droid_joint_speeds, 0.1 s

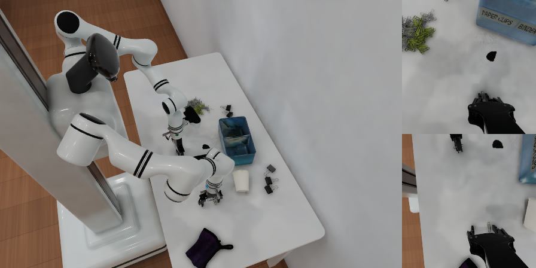R joints 48 80 -156 -65 85 55 -51, 310 -294 17, -5 0 -100, 100 -5 -5, 62. L joints -79 -122 154 48 -73 -63 -82, 263 -17 10, -1 0 -100, 15 -99 0, 14. Camera 129 -678 1088, 20 54 -82, 94 -34 0

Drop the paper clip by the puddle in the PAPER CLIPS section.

[-0.01, 0.02, -0.01, 0.03, -0.01, -0.02, -0.01, 0.00, -0.11, 0.06, 0.35, 0.09, -0.21, 0.22, -0.19, 0.92]
